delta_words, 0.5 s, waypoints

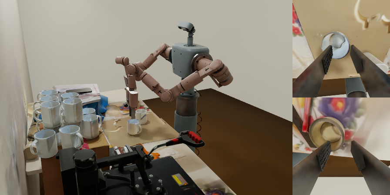R -114 772 2138, 15 99 8, -46 0 89, 43. L -95 727 1631, 0 100 0, -31 0 95, 40. Camera 858, 0 34 94, 100 0 0

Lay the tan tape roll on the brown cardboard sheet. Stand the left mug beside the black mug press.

R right 2 down 1 away 1 tipaway 0 open 1 L left 2 up 1 away 5 cw 1 close 1
